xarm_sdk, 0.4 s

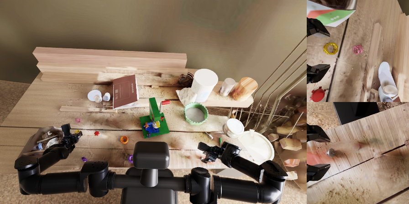R 240 -393 53, 9 25 -96, 94 -35 0, 51. L 370 588 78, 68 20 -70, 28 -96 0, 64. Camera -110 -7 1276, 56 0 -83, 4 -100 2
right.set_servo_cartesian([240.2, -392.7, 52.6, 179.9, -15.3, 69.7])
right.set_gripper_position(408)
left.set_servo_cartesian([370.0, 588.3, 77.8, -179.8, -45.5, 15.9])
left.set_gripper_position(510)

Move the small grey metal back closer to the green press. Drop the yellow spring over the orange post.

right.set_servo_cartesian([240.3, -392.6, 52.6, 179.9, -15.3, 69.7])
right.set_gripper_position(410)
left.set_servo_cartesian([377.3, 595.0, 67.0, -179.9, -45.4, 16.7])
left.set_gripper_position(512)
